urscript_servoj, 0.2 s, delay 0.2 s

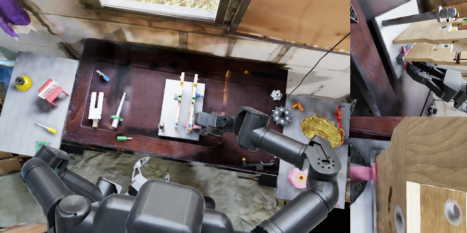R joints 102 -134 -69 -105 -43 27 25, 379 -67 45, 0 51 -86, 100 2 1, 20. L joints 138 132 47 -113 27 -28 72, 201 59 63, 80 -48 -36, -52 -85 -1, 94. Camera 148 -8 1376, 19 3 -98, 16 -99 0
servoj([1.7887, -2.3414, -1.2071, -1.8344, -0.7512, 0.4725, 0.4404]) # right
rq_move(202) # right
servoj([2.4088, 2.3044, 0.8144, -1.9799, 0.4681, -0.4966, 1.2584]) # left
rq_move(0) # left

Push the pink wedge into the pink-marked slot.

servoj([1.7901, -2.3538, -1.2120, -1.8337, -0.7575, 0.4793, 0.4347]) # right
rq_move(255) # right
